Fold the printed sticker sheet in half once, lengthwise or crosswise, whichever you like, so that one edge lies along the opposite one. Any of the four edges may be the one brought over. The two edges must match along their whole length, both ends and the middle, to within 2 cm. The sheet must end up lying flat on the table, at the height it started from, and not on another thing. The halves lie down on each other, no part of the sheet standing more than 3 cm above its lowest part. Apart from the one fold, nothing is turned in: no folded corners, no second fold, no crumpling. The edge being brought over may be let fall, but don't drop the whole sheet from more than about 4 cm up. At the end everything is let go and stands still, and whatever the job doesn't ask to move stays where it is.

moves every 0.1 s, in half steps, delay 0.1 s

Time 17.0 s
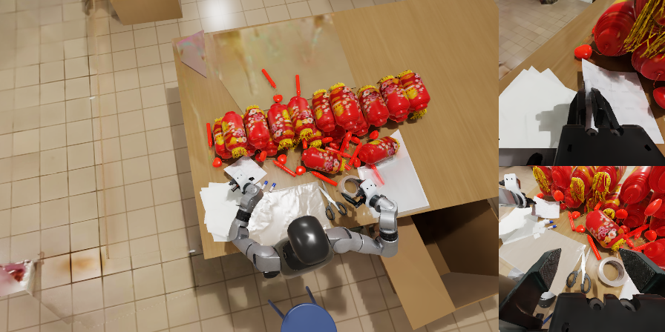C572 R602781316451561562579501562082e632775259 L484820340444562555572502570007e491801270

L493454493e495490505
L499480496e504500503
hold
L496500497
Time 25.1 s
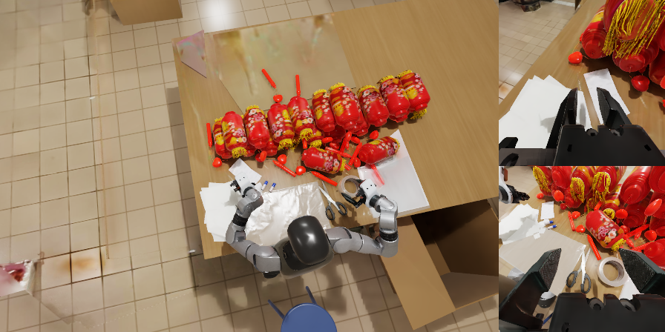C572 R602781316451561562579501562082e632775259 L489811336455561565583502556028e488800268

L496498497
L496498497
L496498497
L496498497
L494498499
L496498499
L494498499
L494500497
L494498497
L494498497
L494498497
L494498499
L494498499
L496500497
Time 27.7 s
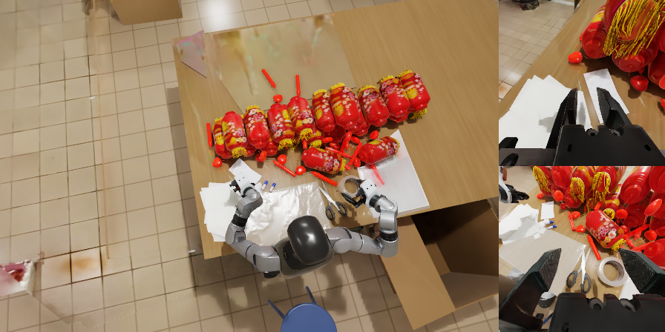C572 R602781316451561562579501562082e632775259 L489811336455562565583501556028e488800267

hold
hold
hold
hold
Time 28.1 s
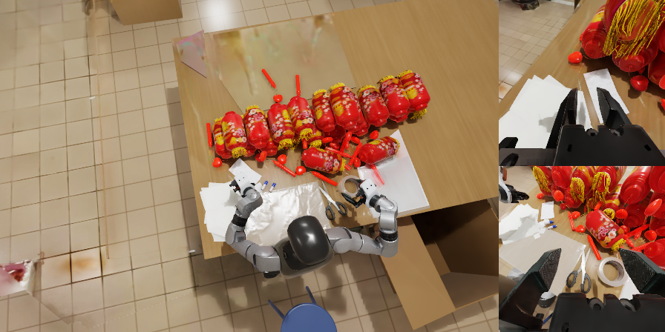C572 R602781316451561562579501562082e632775259 L489811336455562565583501556028e488800267

hold
hold
hold
hold
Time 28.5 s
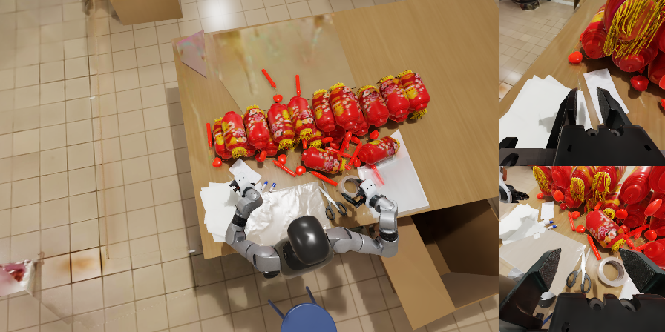C572 R602781316451561562579501562082e632775259 L489811336455562565583501556028e488800267

done
